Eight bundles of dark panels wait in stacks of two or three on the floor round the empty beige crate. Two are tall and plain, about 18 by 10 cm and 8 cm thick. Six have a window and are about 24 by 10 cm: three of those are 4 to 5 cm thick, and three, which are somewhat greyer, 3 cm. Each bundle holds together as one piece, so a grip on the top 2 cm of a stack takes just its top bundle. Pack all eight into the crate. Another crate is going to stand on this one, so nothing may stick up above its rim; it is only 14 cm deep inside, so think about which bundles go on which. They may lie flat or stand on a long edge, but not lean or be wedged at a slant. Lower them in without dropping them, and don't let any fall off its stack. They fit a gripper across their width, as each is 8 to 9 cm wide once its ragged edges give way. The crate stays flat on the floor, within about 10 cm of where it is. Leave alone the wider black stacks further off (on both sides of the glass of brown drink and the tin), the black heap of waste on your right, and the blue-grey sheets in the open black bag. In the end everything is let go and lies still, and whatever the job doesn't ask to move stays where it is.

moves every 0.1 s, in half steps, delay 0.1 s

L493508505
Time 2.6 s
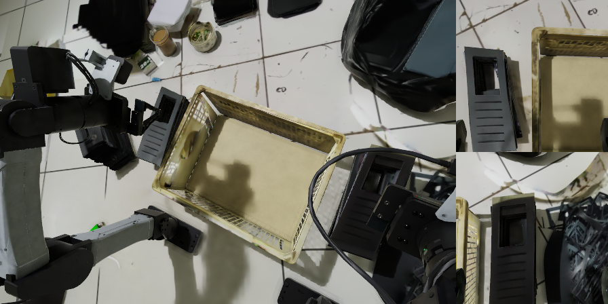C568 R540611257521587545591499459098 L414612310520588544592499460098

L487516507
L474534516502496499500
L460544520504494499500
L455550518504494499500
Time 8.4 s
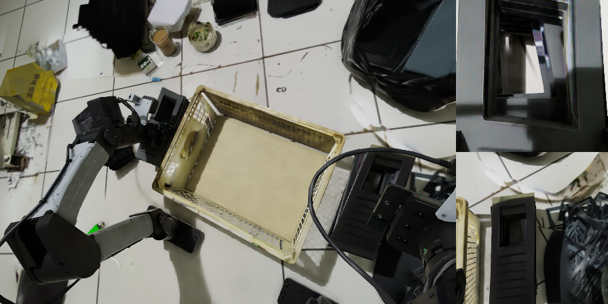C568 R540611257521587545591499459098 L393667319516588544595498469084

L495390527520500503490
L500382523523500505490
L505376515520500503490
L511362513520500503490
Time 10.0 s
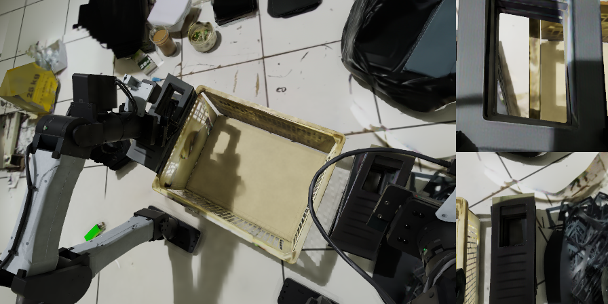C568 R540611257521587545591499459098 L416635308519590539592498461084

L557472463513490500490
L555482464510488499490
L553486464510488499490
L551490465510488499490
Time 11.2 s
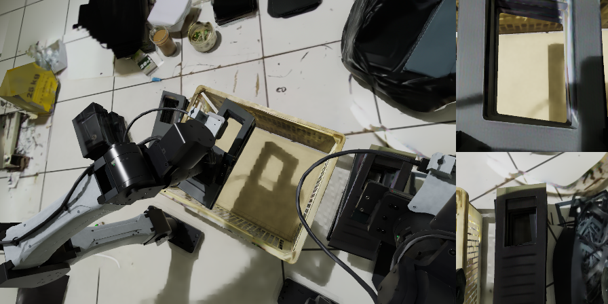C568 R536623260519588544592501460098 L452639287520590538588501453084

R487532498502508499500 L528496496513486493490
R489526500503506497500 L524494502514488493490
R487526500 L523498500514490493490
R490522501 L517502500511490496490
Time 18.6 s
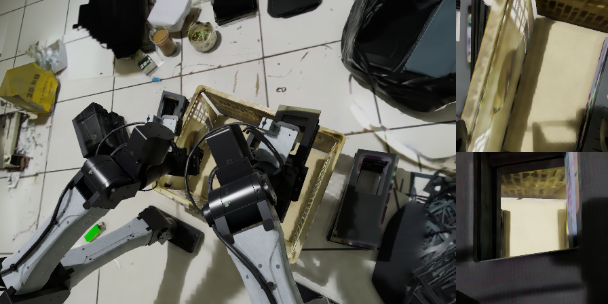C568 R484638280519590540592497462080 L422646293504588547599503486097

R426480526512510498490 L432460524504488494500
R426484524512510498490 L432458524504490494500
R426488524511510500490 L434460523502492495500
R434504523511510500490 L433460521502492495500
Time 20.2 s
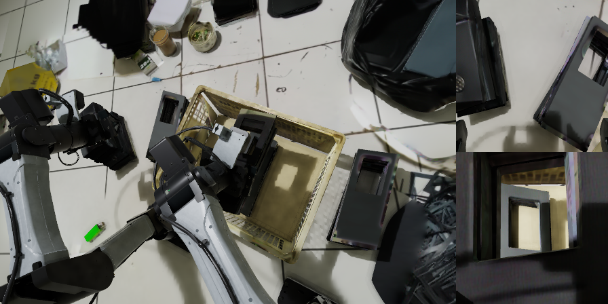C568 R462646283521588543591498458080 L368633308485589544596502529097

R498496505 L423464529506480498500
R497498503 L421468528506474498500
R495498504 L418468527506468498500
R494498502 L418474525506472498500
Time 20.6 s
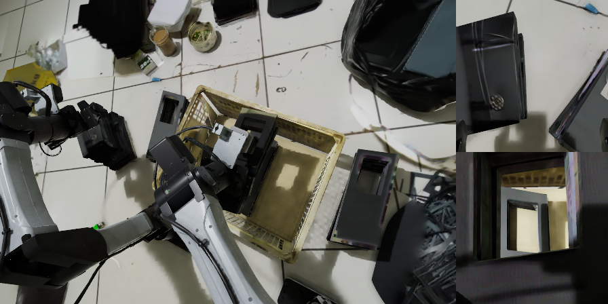C568 R462646284523587543590498457080 L356629312480588542592502540097

R497496503 L419476522506478498500
R497494503 L440480515504486499500
R497494503 L450488513504492501500
R499494503 L453492512504496501500
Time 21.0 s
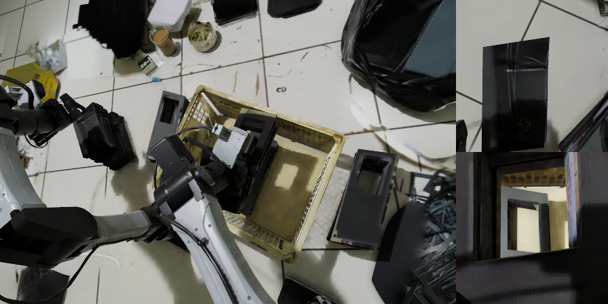C568 R462646284522587543590498457080 L344628315476589540587501549097

R498498501 L453494512
L457492517507500502500
L470488517507502502500
L482490515509502501500
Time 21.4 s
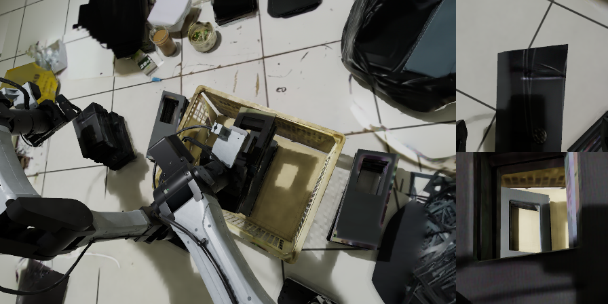C568 R461646284522587544590498457080 L339630315476589538586502551097

L488494513509500501500
L491502510508500499500
L495510504
L498518501
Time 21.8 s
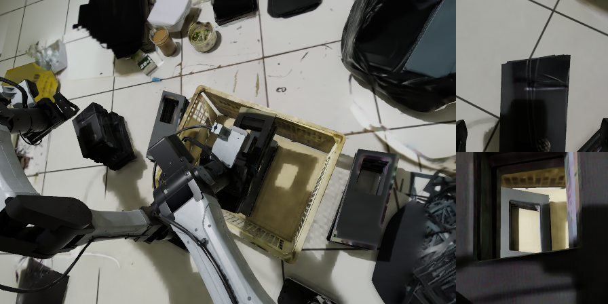C568 R461645284522587544590498457080 L337630317474588541586502551097

L497516499
L497508499
hold
hold
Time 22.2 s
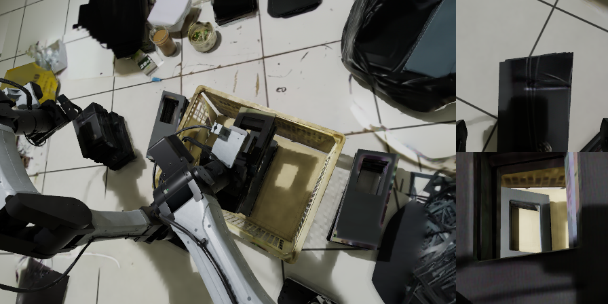C568 R461645284522587544590498457080 L337632317475588540586502551097

hold
R499514498497500499490 L500506500508500497500
R501528496 L504512501508502497500
R498554494 L510532499506502498500
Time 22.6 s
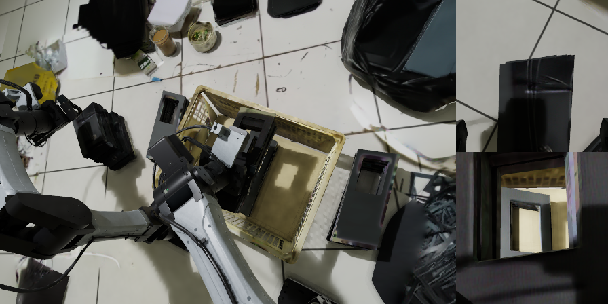C568 R461646285522587544590499457080 L336634318475588541586501551097

R500580487492500496490 L510544499506502500500
R507598478489500493490 L509558497
R512604479489500493490 L509566497
R514602478489500493490 L508572497501500496500
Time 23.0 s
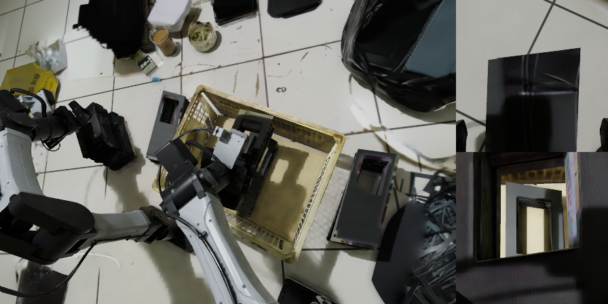C568 R459655286520587546590502457080 L337643318475587544587500550097

R515598478489500493490 L508576497498500494500
R515574478489500493490 L506550498
R517568477492500494490 L506540498
R514568480492500496490 L503538501
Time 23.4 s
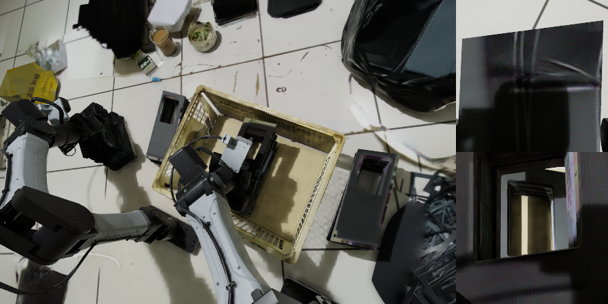C568 R459666285521587545590500457080 L337653317476587543587499550097

R516570479492500494490 L503538501
R517568477489500493490 L504532501
R517554477489500493490 L500518500
R517542477492500494490 L500510500497498499500
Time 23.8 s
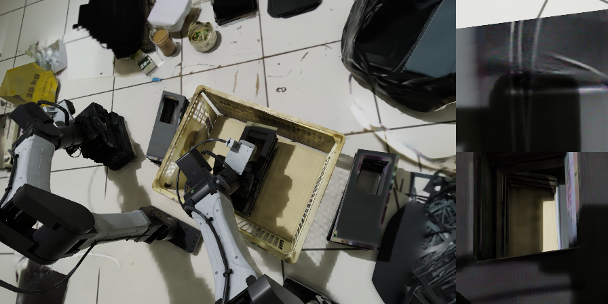C568 R459674285521587545590500457080 L337657317476587544587499550097

R516532479492500496518 L500506500
R516526479492500496518 L500506500
R516524479492500494516 L500506500
R515524478492500494500 L500508500
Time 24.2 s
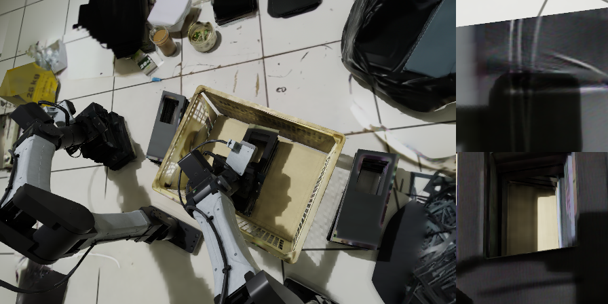C568 R459675285521587545590500457097 L337657317476587543587499550097

R515524478492500494500 L500506500
R515524478492500494500 L500506500
R513516483494500496500 L500506500
R506502494497500499500 L500506500
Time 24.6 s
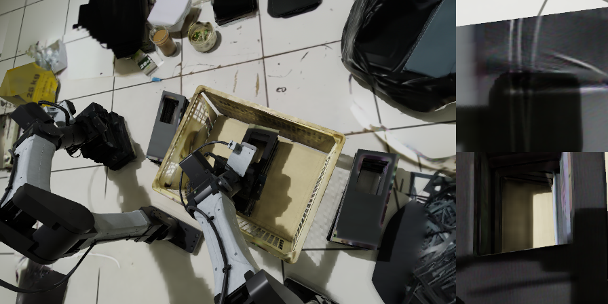C568 R460676284522587544590499457097 L337658317476587543587499550097

L500504500497500499460
L500502500499500498460
L503500501499500498460
L503500501499500498460
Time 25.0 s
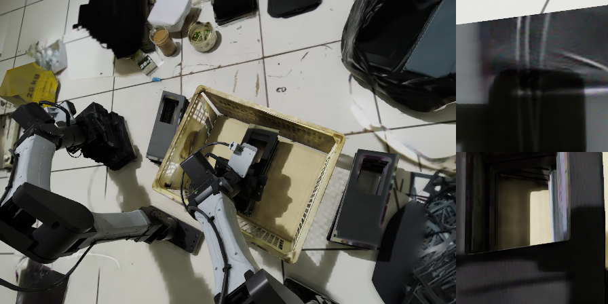C568 R460677284522587543590498457097 L337658317475587542586500551080

L503500501499500498460
R499478503
R495460504503500503500
R493428509506500504500
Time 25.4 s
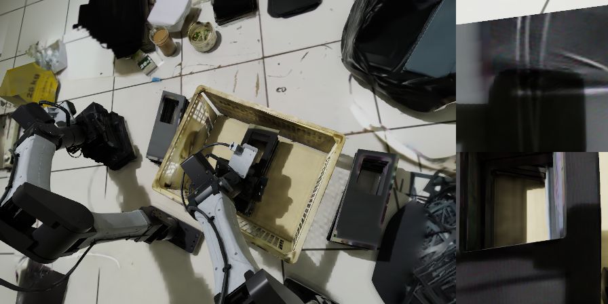C568 R461677283523588542590496457097 L337658317475587542586500551081

R489402512506500506500
R488406515510500509500
R503400514510500511500 L490460514508502504490
R525398504505500509500 L480422526516504509490
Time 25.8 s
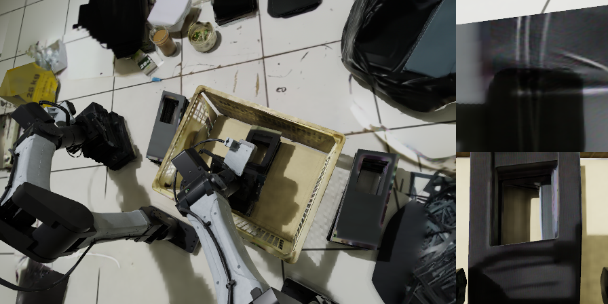C568 R461666282524588541590495457097 L337658317476588542586499551081

R536416494503500508500 L485396524517504511490
R541440490503498508500 L487370524522504515490
R541466479497496503500 L488354521524504519490
R543476478494494502500 L503352516524504519490
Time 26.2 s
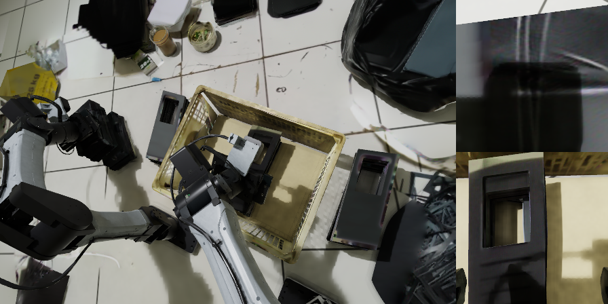C568 R467654281523588542590497456097 L337652317479589539586498551081

R548478479496492501500 L520350508523502517490
R543476483499492503500 L523354505524502519490
R550472480499490503500 L537358504526502519490
R558472479501490502500 L545368497526500519490
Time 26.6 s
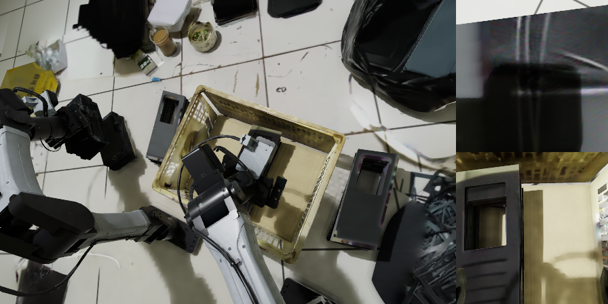C568 R475650278523588542590498456097 L341640316480589540586497550081

R566476477501490502500 L558402484518502515490
R566478477501488502500 L562430478513502512490
R543488485498488501500 L543446483511502513490
R545494482496488501500 L546454480510510511490
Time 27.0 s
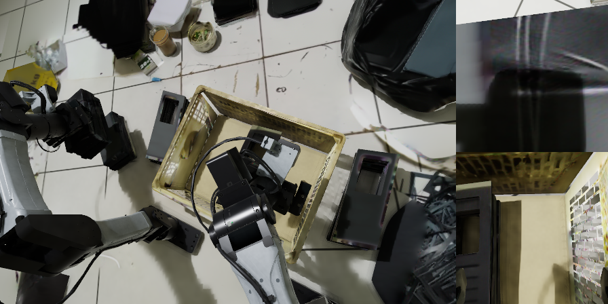C568 R486644275522587545590499457097 L352633314481589541588496547081

R553500477496488501500 L557462476508520510490
R570498471497488503500 L572464470508524510490
R570494471499486503500 L577464473510528511490
R567496472497484503500 L578464475512526511490
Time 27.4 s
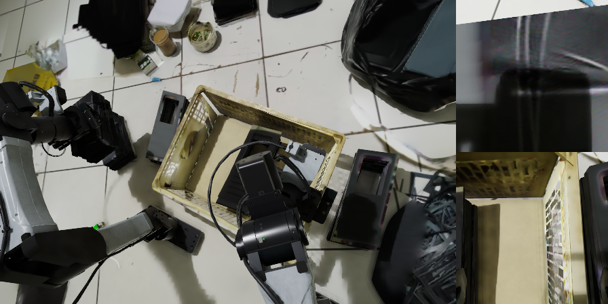C568 R498643272522587544590499457097 L362631310485590540592497540081

R563500474496482501500 L578468475512524511490
R563502474497480503500 L578472475512520511490
R563502474497478503500 L577474473514516510490
R562504476499478503500 L575474472513512508490
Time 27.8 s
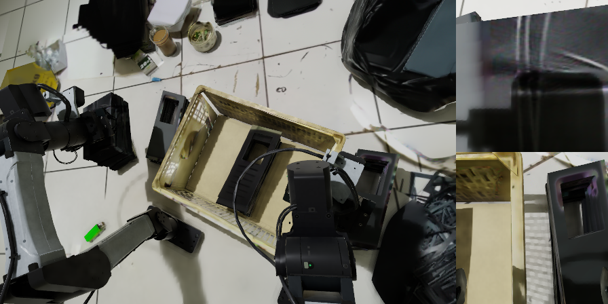C568 R512641267522587544590499457097 L376630306491590542597497525081

R558504478499476503500 L570476471513508508490
R556510478499478504500 L568478472513508506490
R557514480499478504500 L567480472513506506490
R534526488501480504500 L565480473515504505490
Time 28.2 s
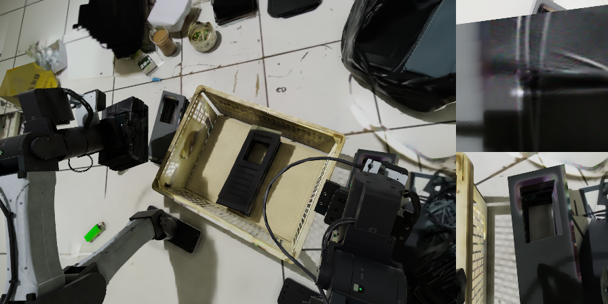C568 R526641262522588543591498458097 L391629302496590543599498514081

R513536495501480504500 L565480475515502505490
R494528500502482506500 L561480474516502503490
R492514501502486506500 L560480477516500503490
R491504505506490504500 L558480478516500503490
